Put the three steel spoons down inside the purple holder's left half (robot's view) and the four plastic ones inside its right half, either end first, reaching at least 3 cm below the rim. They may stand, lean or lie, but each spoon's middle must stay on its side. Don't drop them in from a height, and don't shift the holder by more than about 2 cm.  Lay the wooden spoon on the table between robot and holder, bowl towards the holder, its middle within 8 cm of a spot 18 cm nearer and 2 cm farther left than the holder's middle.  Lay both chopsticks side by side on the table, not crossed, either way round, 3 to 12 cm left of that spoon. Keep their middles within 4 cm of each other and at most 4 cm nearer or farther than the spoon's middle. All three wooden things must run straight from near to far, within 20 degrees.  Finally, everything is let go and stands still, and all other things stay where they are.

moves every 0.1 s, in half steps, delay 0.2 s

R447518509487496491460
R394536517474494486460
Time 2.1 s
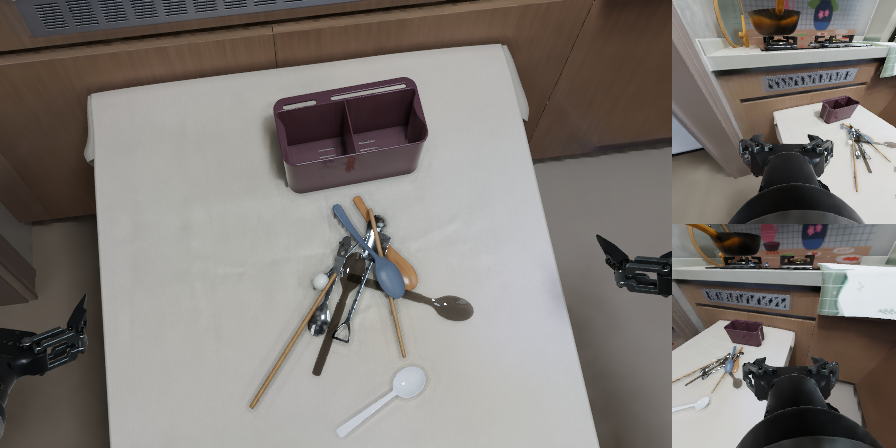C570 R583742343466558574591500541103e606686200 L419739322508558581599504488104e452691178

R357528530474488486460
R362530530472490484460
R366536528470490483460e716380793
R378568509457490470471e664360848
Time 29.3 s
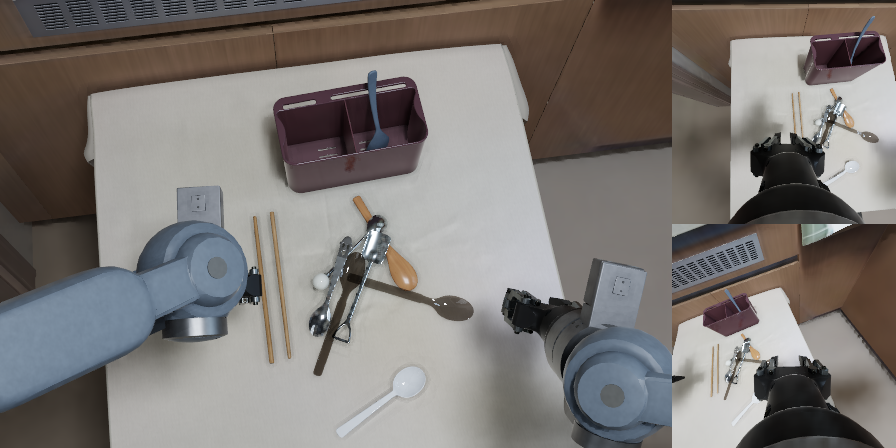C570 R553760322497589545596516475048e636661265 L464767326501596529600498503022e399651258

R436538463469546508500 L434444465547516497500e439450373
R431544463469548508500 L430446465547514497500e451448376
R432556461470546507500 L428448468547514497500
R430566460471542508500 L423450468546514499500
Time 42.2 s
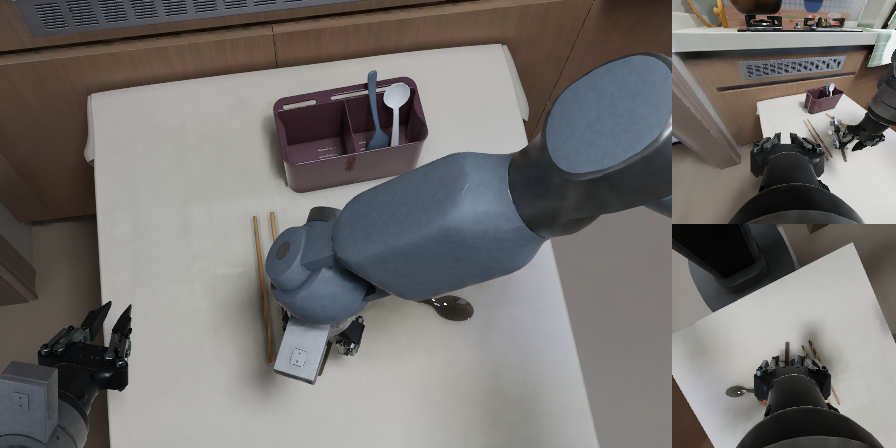C570 R496782313500600500405500530044e557639316 L440748318512565575599500484022e381633223

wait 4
R500504496500502500479
R498508492500504500479
R499510490498502499484e521532492
R499512490498502499495e528542489
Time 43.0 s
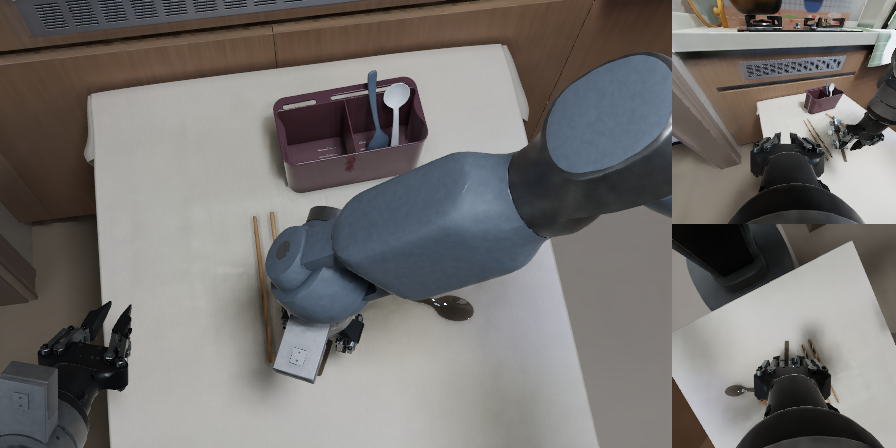C570 R496783313500600500405500531027e557641315 L440748318512565575599500484022e381633223

R499514490
R498512492
R498512496e516530489
R497514498e521538485
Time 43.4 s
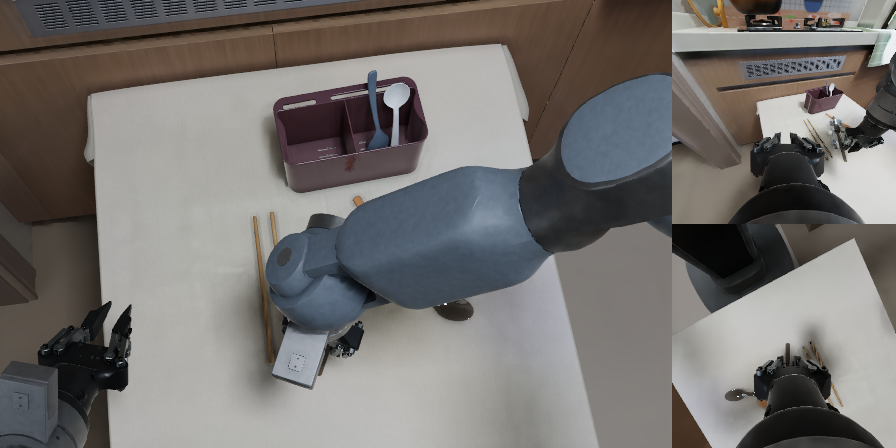C570 R496785312500600500405500532023e560646314 L440748318512565575599500484022e381633223

R501514491
R499512494
R499512497
R498512496e516530486
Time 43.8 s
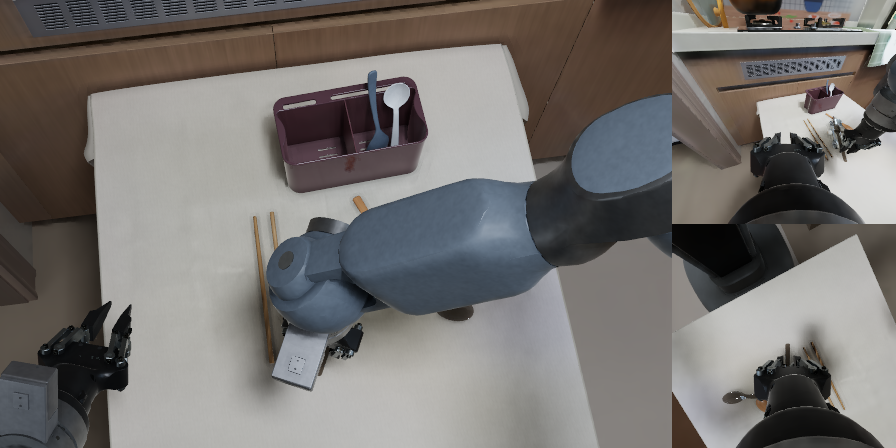C570 R496787312500600500405500532023e563651312 L440748318512565575599500484022e381633223

R498512496e520536484
R499516490
R499512494
R499506497
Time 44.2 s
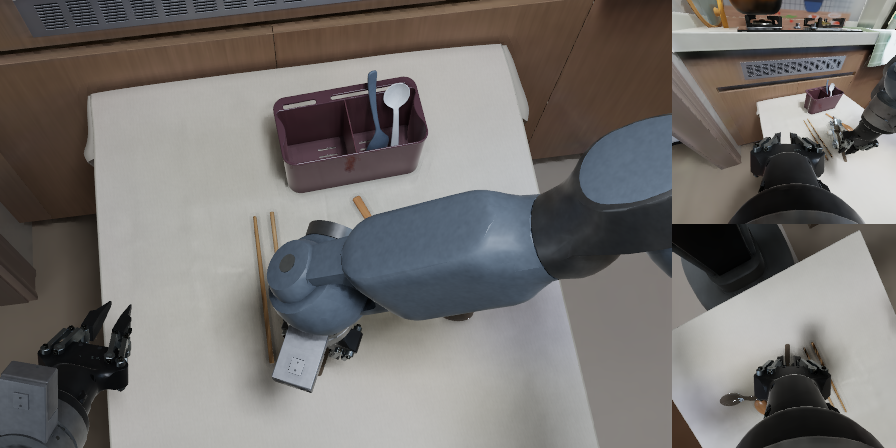C570 R496789312500600500405500531023e564655310 L440748318512565575599500484022e381633223

R497502498e506510494
R498502496e508510495
R502502494
hold
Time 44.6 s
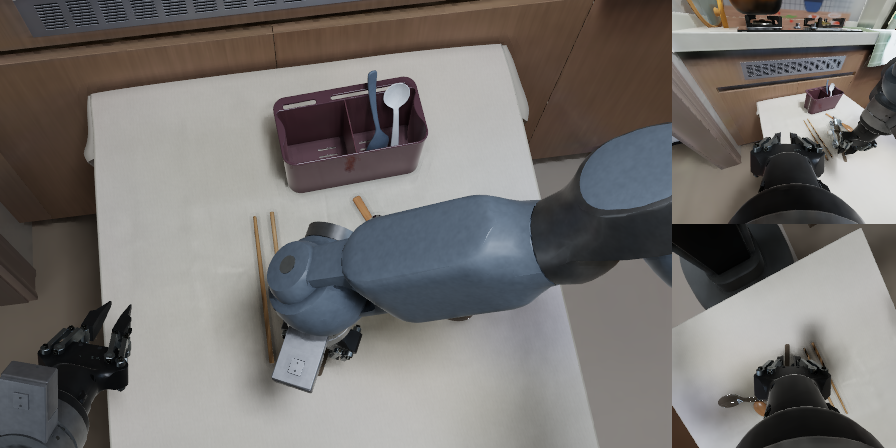C570 R495790312500600500405500532023e565657309 L440748318512565575599500484022e381633223

R500500500
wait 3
R500500500500500500478
R500500500500500500478
R499500502500500500487
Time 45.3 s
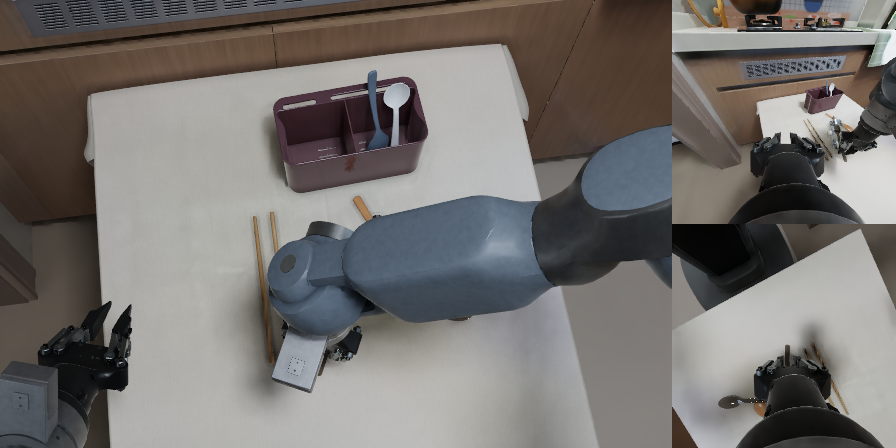C570 R496790312500600500405500532014e565657309 L440748318512565575599500484022e381633223

R499500502500500500490
R499500502502500501490
R498498499500500500490
R499474497
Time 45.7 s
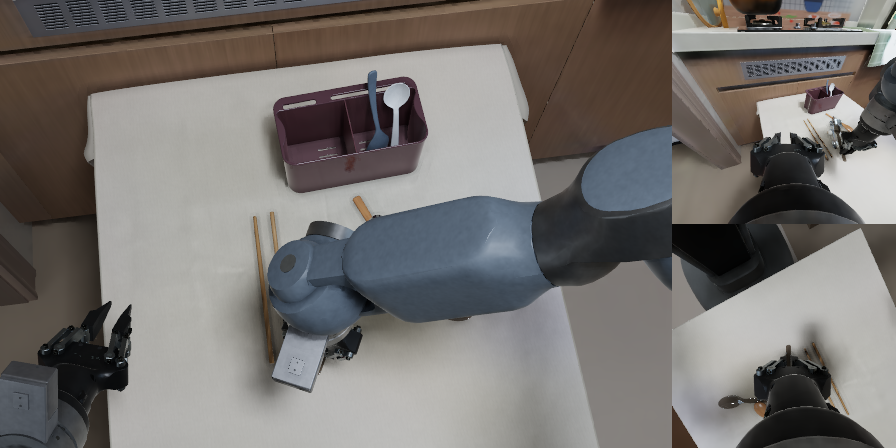C570 R495790313500600500405500532011e565657309 L440748318512565575599500484022e381633223

R500450500
R497434505
R496434502e537484509
R496460500e528500501
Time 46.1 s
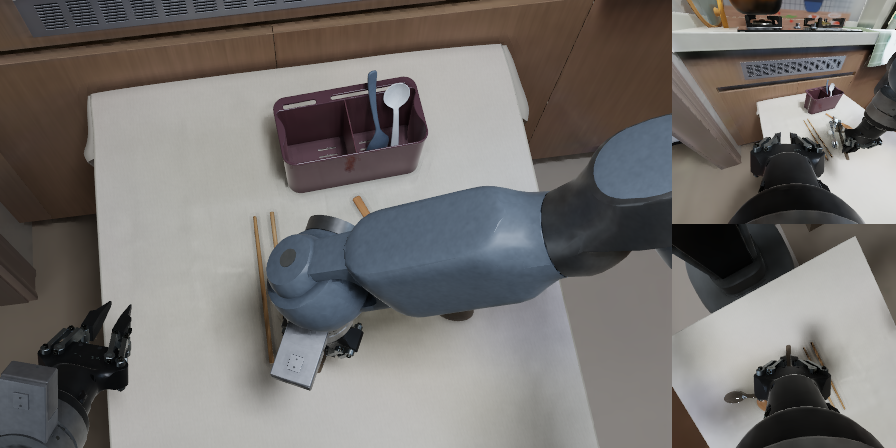C570 R496783312501600499405501532011e568654311 L440748318512565575599500484022e381633223

R494488494
R500502493
hold
hold
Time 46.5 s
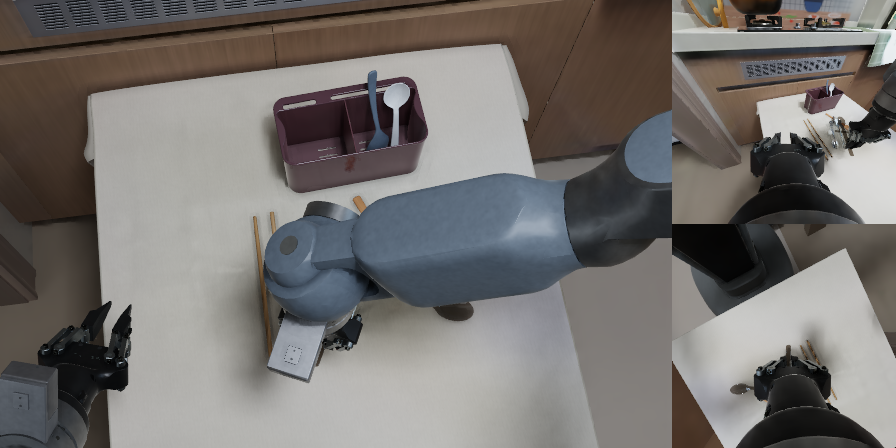C570 R495778312500600499405500532011e573653311 L440748318512565575599500484022e381633223

hold
R494480527499520516490
R487460553498538532490
R490450572499546539490
R483448560497546541490
R484450559496546540490
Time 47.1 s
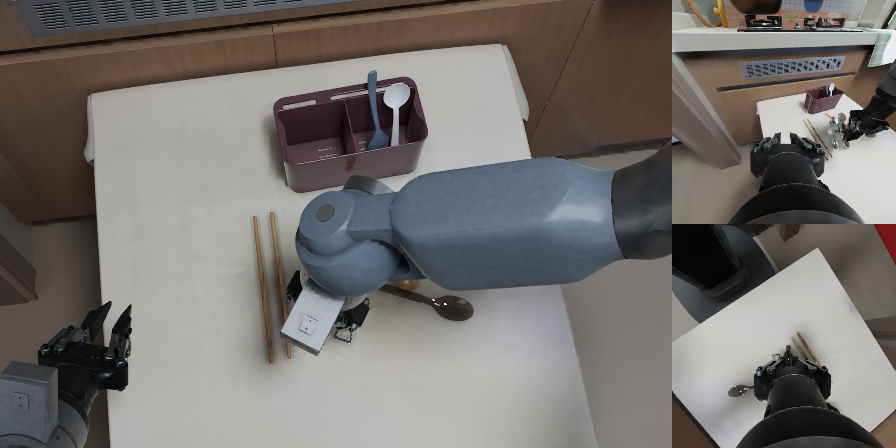C570 R494773320485599500413487548011e582653310 L440748318512565575599500484022e381633223

R483450560497544538490e577530457
R483450563497544538490e569534452
R483452560496546540490
R486452562497546538490
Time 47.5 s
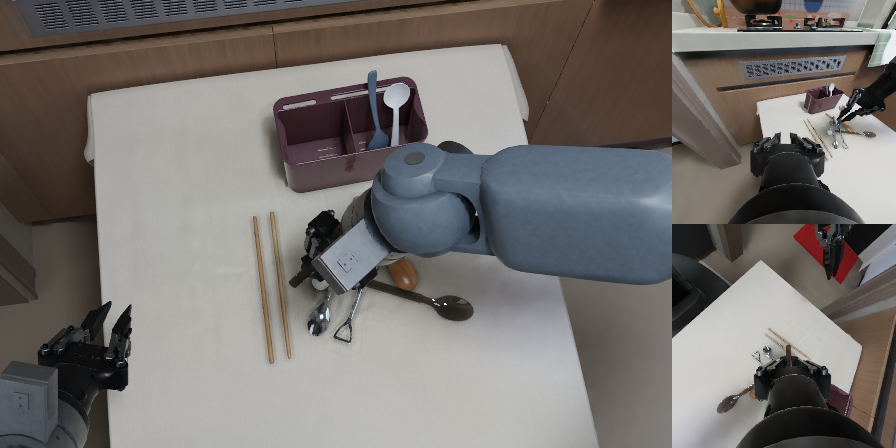C570 R489761335456589509444465575011e601657302 L440748318512565575599500484022e381633223

R486452562497546538490
R490450565496546540490
R495452563496546540490
R504456564497546538490
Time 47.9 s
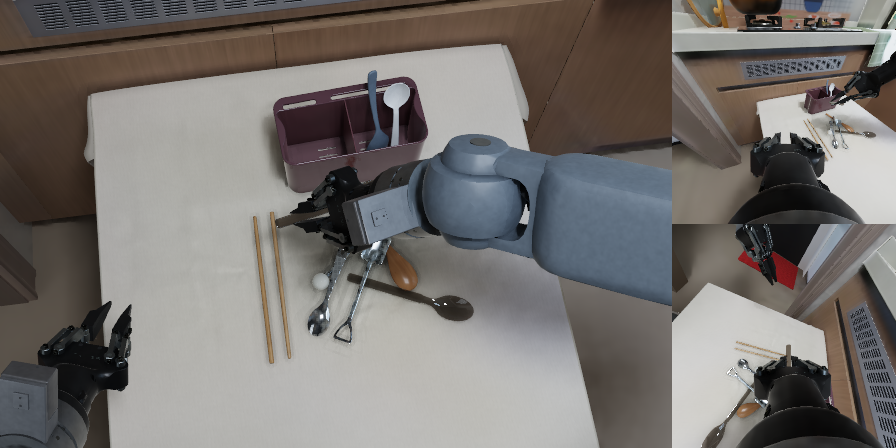C570 R486752347440576523479457588011e609663294 L440748318512565575599500484022e381633223

R509458563497544538491
R523460564497544538491
R532462568497546538491e507546438
R546466570497546538491e502546437
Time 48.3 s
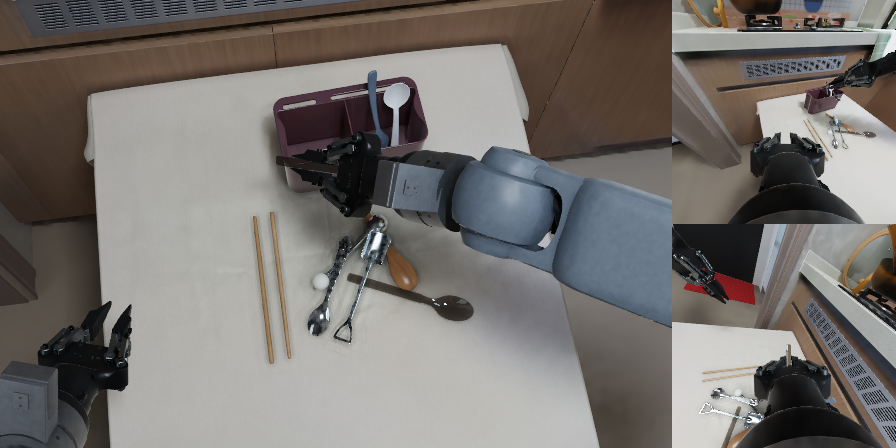C570 R487742361431558543521458589011e613670284 L440748318512565575599500484022e381633223

R549466567496546540491
R557468570496546540491
R556468569496546540491
R557472570495546537491
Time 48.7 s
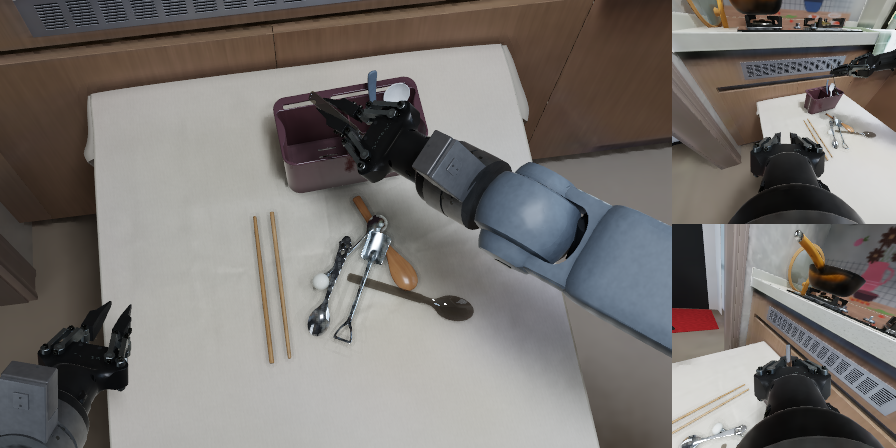C570 R498732377436538567563474574011e613679272 L440748318512565575599500484022e381633223

R557474570497546538491
R546518554498536529491
R538566534496526521491
R525596513496514509491e446532480
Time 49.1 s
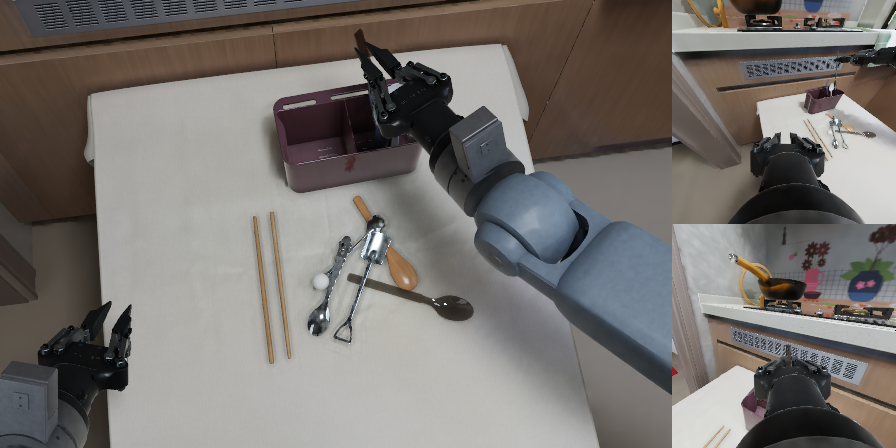C570 R508728391451524584586495551011e606686266 L440748318512565575599500484022e381633223

R517600504499506502491e452526486
R511586498
R511570498
R507550497
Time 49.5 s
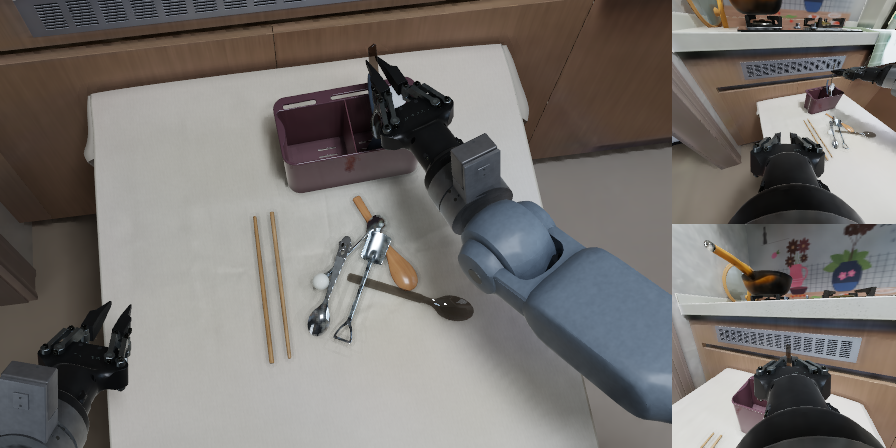C570 R511745392455522587589500546011e598691263 L440748318512565575599500484022e381633223

R501540498
R502522501
R501508503
hold
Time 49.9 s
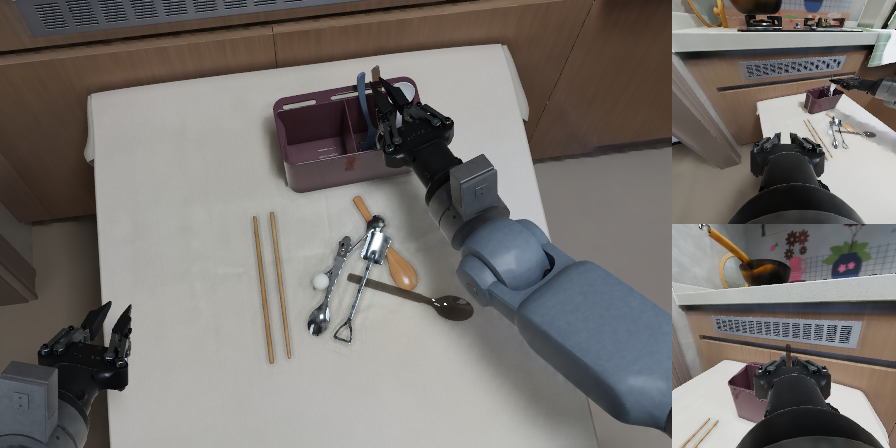C570 R511753391455523587589500546011e594692263 L440748318512565575599500484022e381633223

R499496502
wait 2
R499498502500500500514
R499498502500500500512
R499498502500500500509
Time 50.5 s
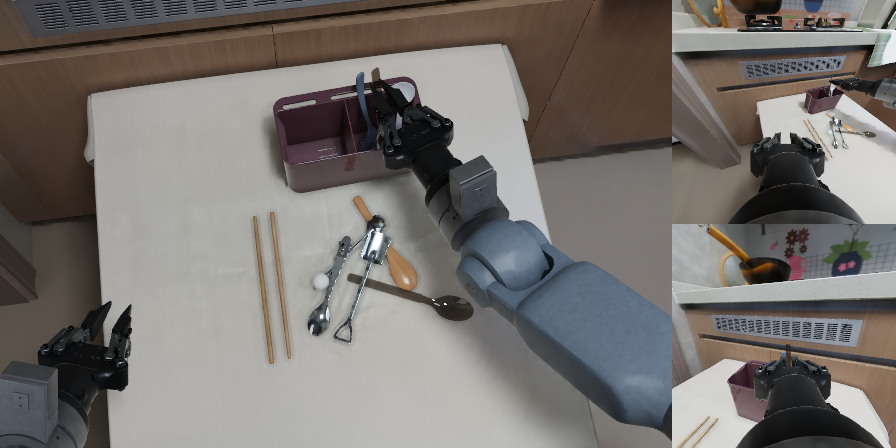C570 R512753391455523587589500546011e594692263 L440748318512565575599500484022e381633223

hold
hold
hold
hold
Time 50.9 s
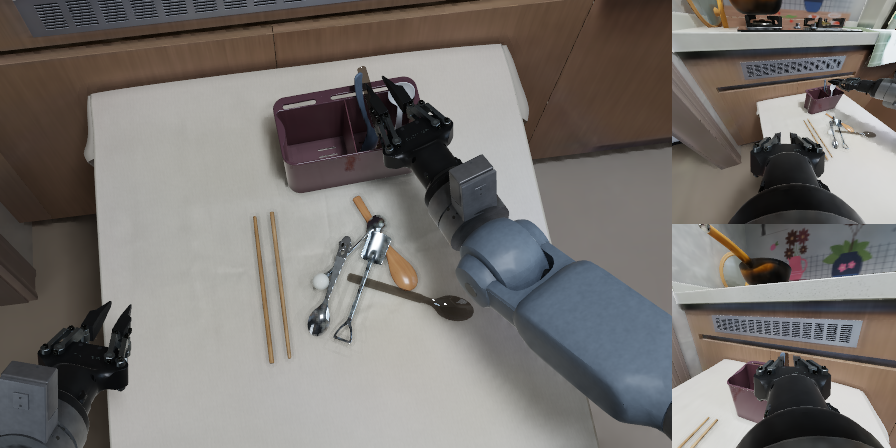C570 R511753392455523587589500546021e595692263 L440748318512565575599500484022e381633223

R522476455499498497500
R544452409500496496500
R526470407501476484500
R491492432501460472500
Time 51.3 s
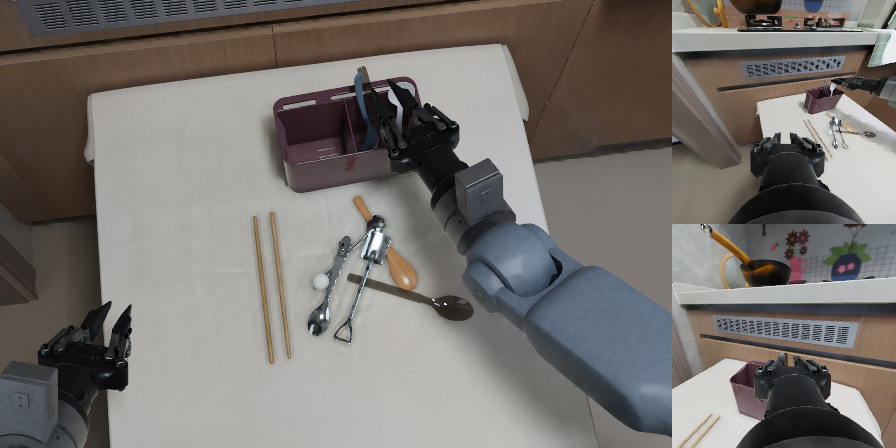C570 R515750387456524586589498546021e599691261 L440748318512565575599500484022e381633223

R491504459504458464500
R490512463504458464500
R488516464504456464500e534466529
R491516466502456463500e526468531
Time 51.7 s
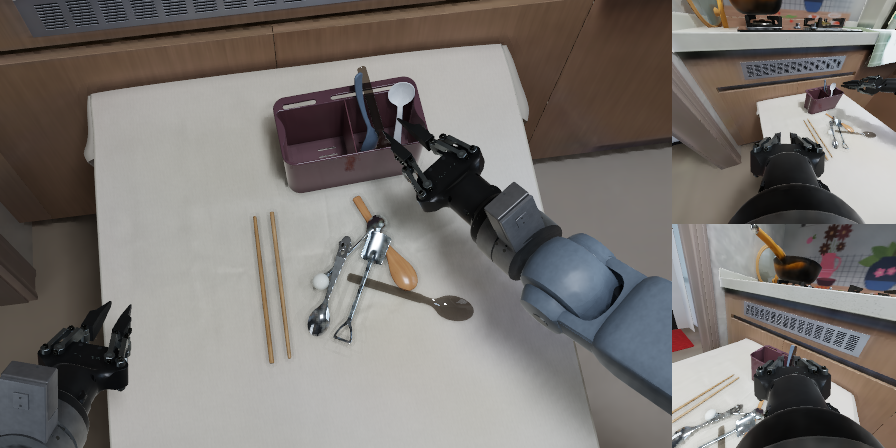C570 R515750373441534573572481567021e615684259 L440748318512565575599500484022e381633223

R493516467502458463500
R490514467504458464500
R491516466504458464500
R491516466504458464500
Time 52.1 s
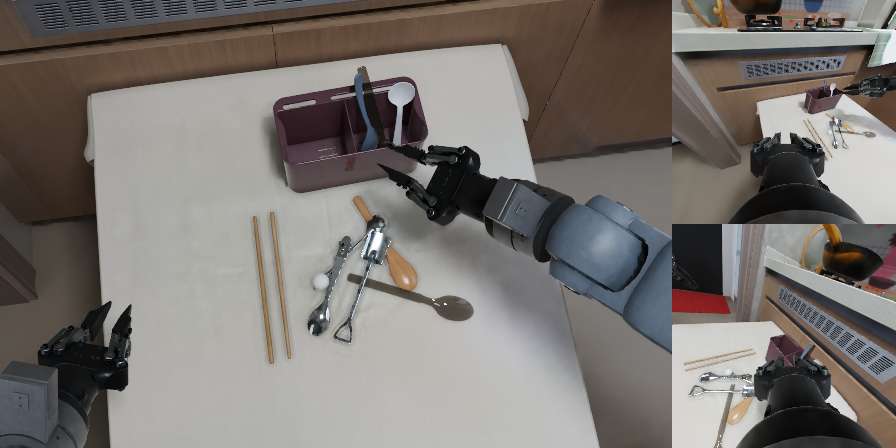C570 R513754365432551553540464585021e621677266 L440748318512565575599500484022e381633223

R493516467502458463500
R491516466502458463500
R492514469504456464500
R489514465504456464500
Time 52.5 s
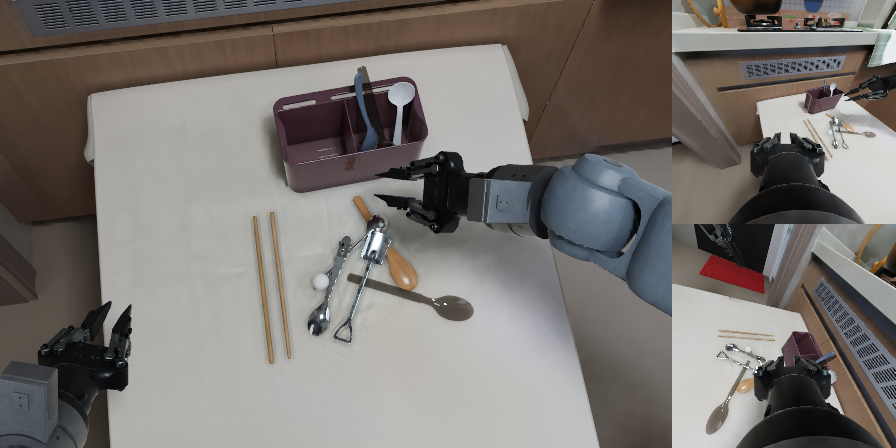C570 R511759356436570531496457590021e621670277 L440748318512565575599500484022e381633223

R490516467502458463500
R491518466502458463500
R488520466504458464500e454490546
R492528464502458463500e449494543
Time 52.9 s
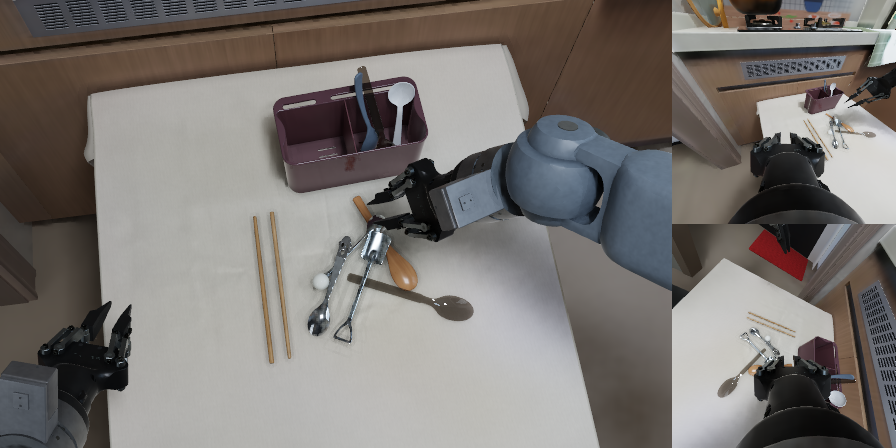C570 R510762349447584515462461584021e616665286 L440748318512565575599500484022e381633223

R488536459501456465500
R492540461502456463500
R495548459502458463500
R491550459502458463500
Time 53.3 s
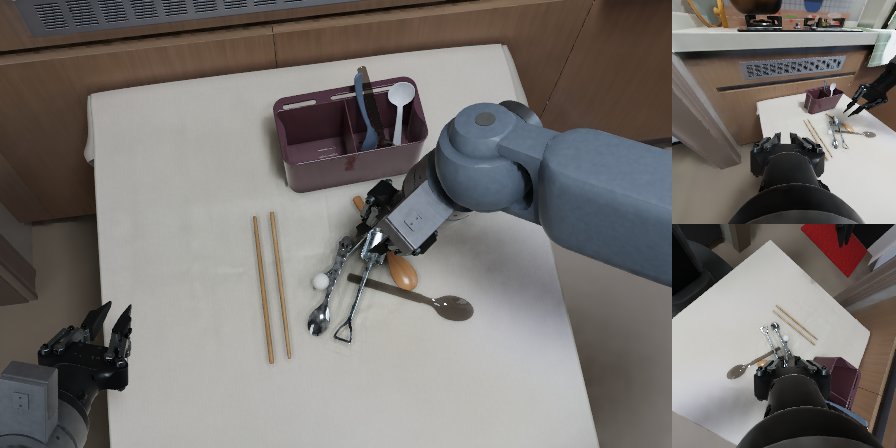C570 R508770340471596502426476563021e602664297 L440748318512565575599500484022e381633223

R492554457502458463500
R492554457502458463500
R499534476502476478500
R503512495500494493500
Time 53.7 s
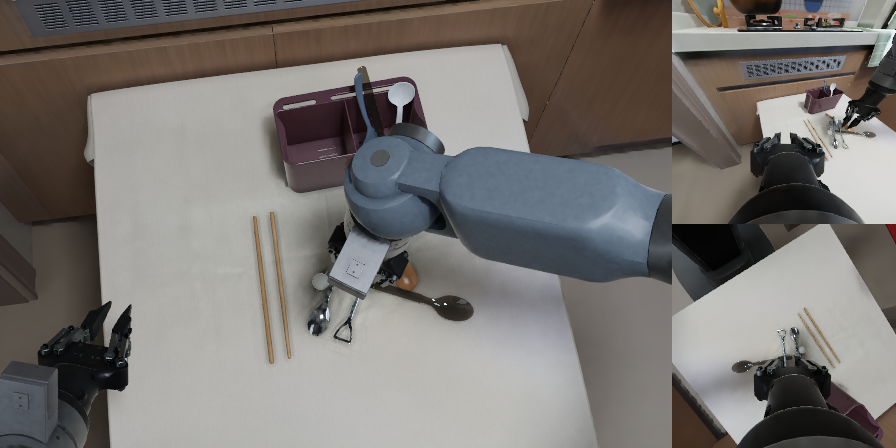C570 R506780330497600499407497536021e587664302 L440748318512565575599500484022e381633223

R512502508
R507500504
hold
hold
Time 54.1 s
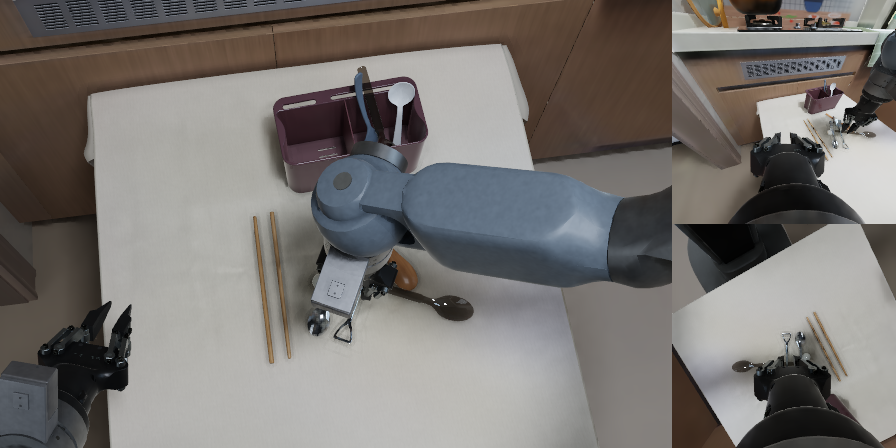C570 R506781329500600499406500534021e582665303 L440748318512565575599500484022e381633223

hold
hold
hold
hold
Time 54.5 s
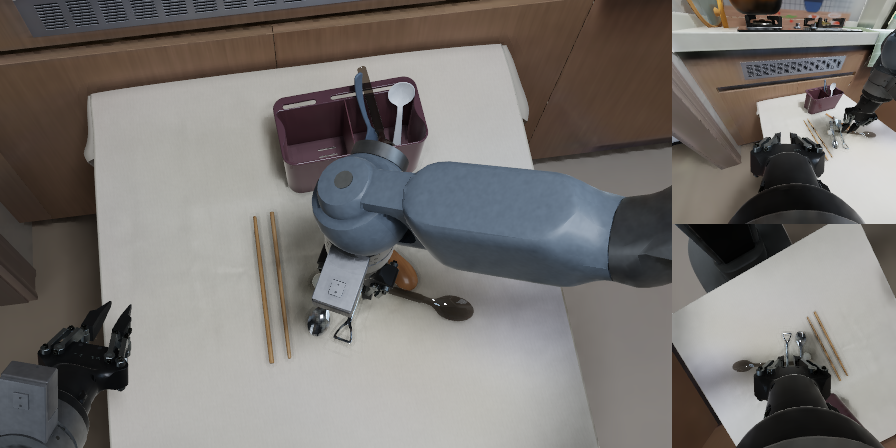C570 R506781330500600499406500534021e582665303 L440748318512565575599500484022e381633223

R500506496
R498510492503500499500
R499510490
R497510486
R496510488
R498510489
R498512492
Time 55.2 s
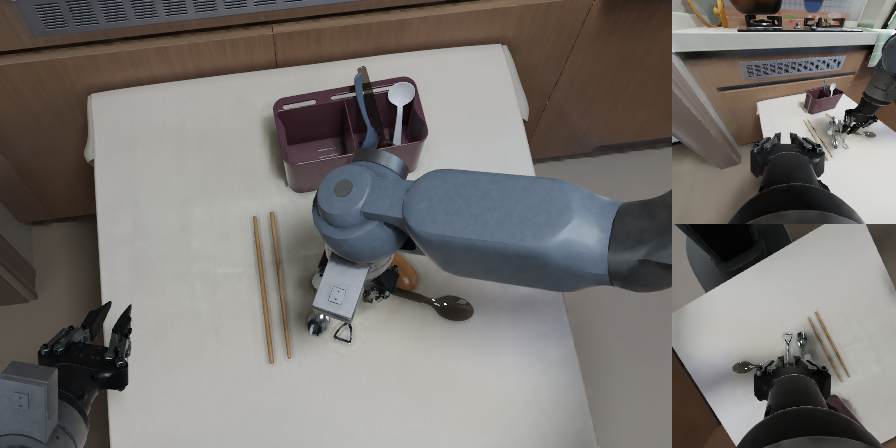C570 R506783329500600500406500534021e582665303 L440748318512565575599500484022e381633223

R497516493
R499514494
R499514494
R499514497
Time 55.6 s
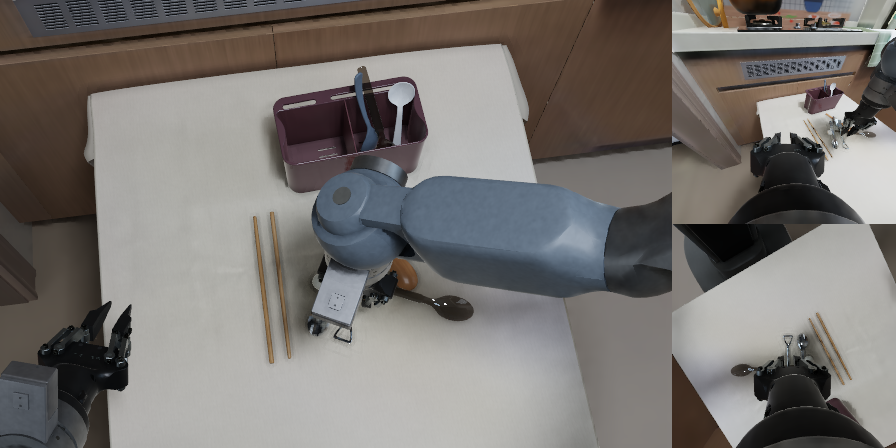C570 R506785328500600500406500534021e581666302 L440748318512565575599500484022e381633223

R499512494
R500514496
R498516496
R499514494
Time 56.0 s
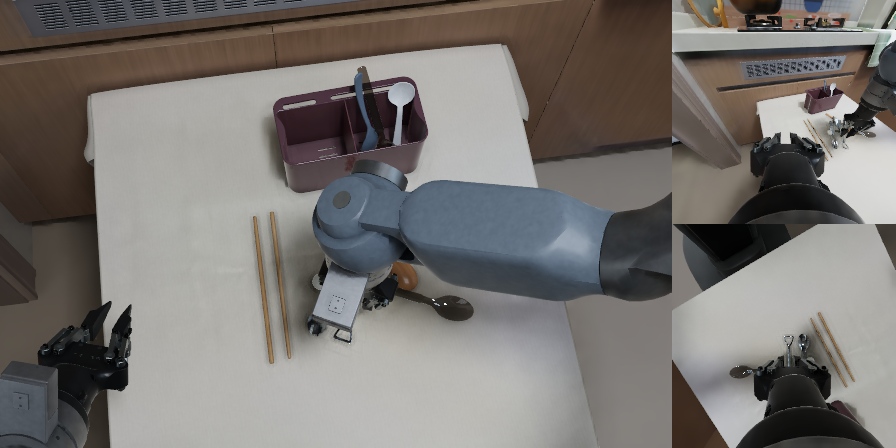C570 R506787328500600500406500534021e580667301 L440748318512565575599500484022e381633223

R498514496e495514490
R498516496e494516487
R499512494
R498506496
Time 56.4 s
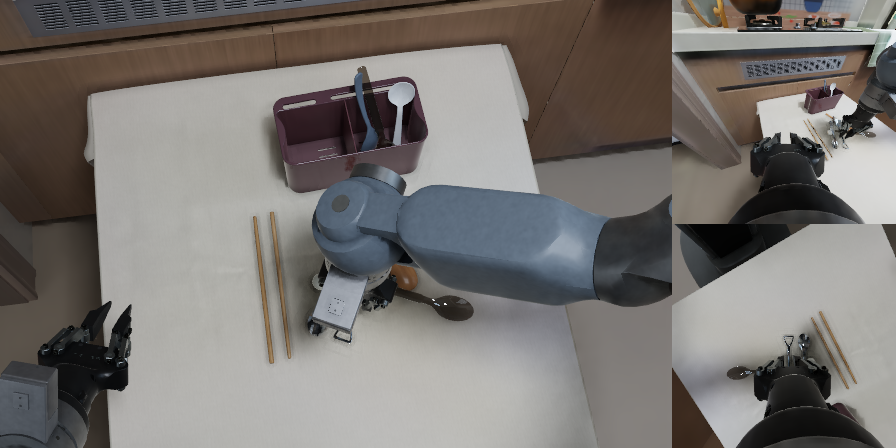C570 R506790328500600500406500534021e579669300 L440748318512565575599500484022e381633223

R498504496
R500500500
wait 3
R498500499500500500479
R498500499500500500479
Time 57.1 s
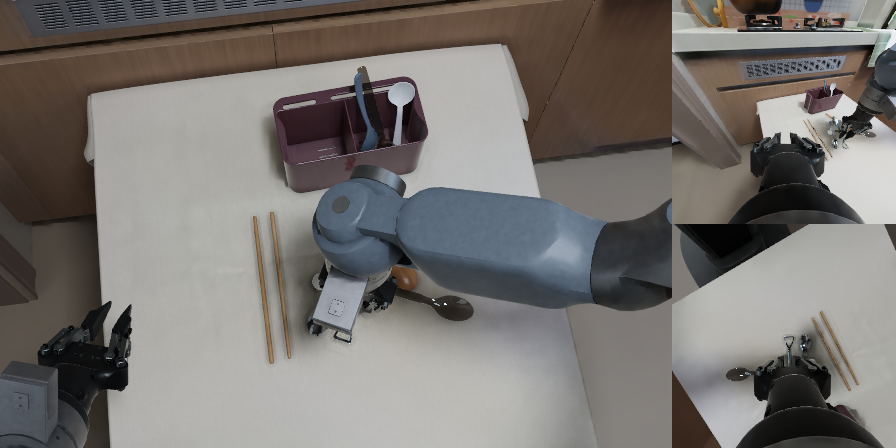C570 R506790328500600500406500534021e579669300 L440748318512565575599500484022e381633223

R500500500500500500488
hold
hold
hold
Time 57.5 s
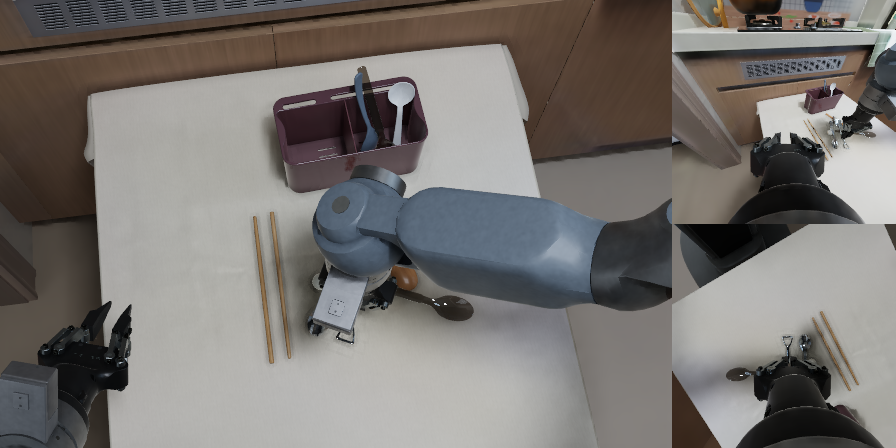C570 R506790328500600500406500534005e580669300 L440748318512565575599500484022e381633223

R500476500
R500450500
R496434502
R493434500
R494462498
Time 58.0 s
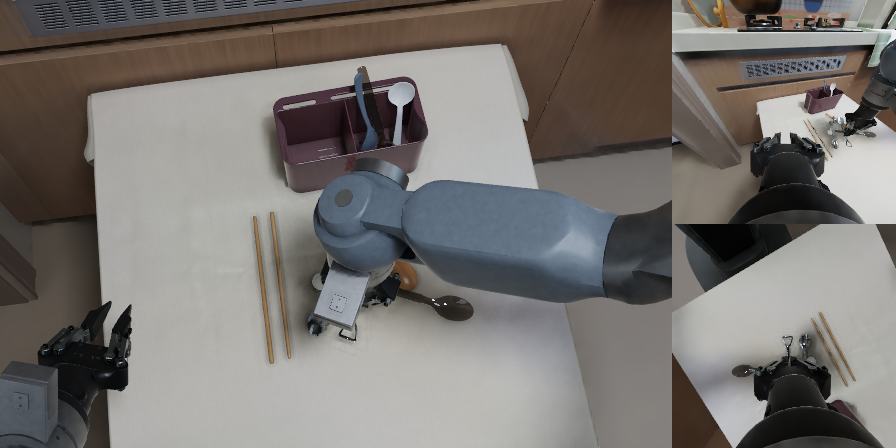C570 R507784328501600500406501534005e582668301 L440748318512565575599500484022e381633223

R494486501
hold
hold
R488482516498518515496
